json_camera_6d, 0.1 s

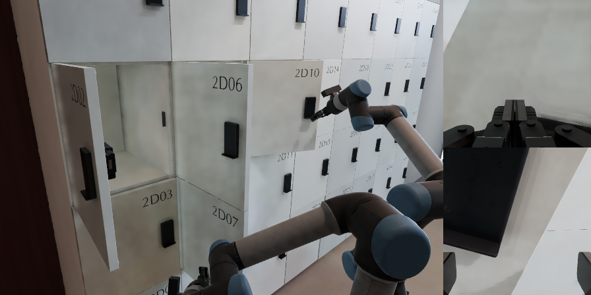R 469 -148 1426, -27 29 92, 86 -35 37, 85. L -49 424 941, 12 14 98, 6 -99 13, 1. Camera 888, 0 -95 -30
{"right": {"position": [0.469, -0.148, 1.426], "rotation": [-0.424, -0.891, 0.161, 0.864, -0.345, 0.366], "gripper": 0.085}, "left": {"position": [-0.049, 0.424, 0.941], "rotation": [-0.990, -0.043, 0.131, 0.061, -0.989, 0.134], "gripper": 0.001}}

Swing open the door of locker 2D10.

{"right": {"position": [0.500, -0.136, 1.452], "rotation": [-0.648, -0.746, 0.149, 0.707, -0.517, 0.483], "gripper": 0.085}, "left": {"position": [-0.049, 0.424, 0.941], "rotation": [-0.990, -0.042, 0.131, 0.060, -0.989, 0.134], "gripper": 0.000}}
